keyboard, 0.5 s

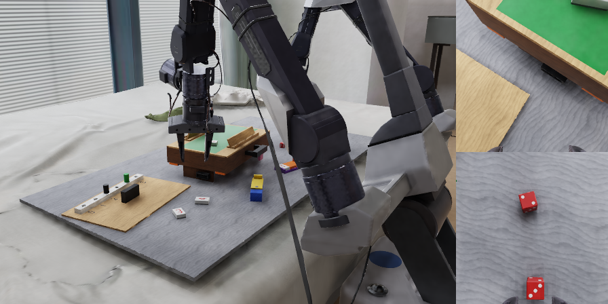R 171 370 1279, -12 99 5, 36 -1 93, 24. L -71 323 933, -4 98 18, 99 2 13, 46. Camera 436, 0 32 95, 100 0 0

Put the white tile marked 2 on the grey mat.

L> d14 r22 w59 k2 e8 l1
